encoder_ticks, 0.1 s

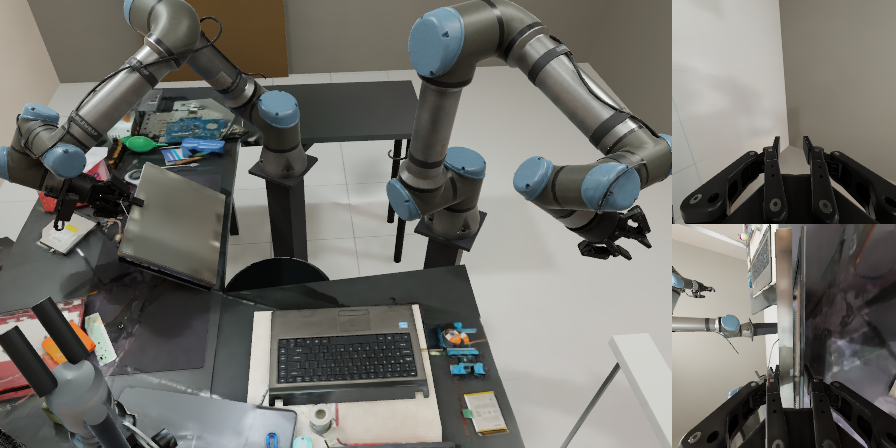R joints -108 -125 -80 -117 121 -67, 463 -423 138, -45 71 -54, 29 -46 -84, 35. L joints -32 -95 -100 -220 -134 46, 192 685 286, -39 72 -57, -26 51 82, 38. Camera 1110 499 1056, -63 -34 -70, -47 88 0
817,626,1137,720,3430,1290,35,1683,972,911,-450,527,2567,38

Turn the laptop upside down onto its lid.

805,573,1178,674,3440,1250,0,1683,972,911,-450,527,2567,38
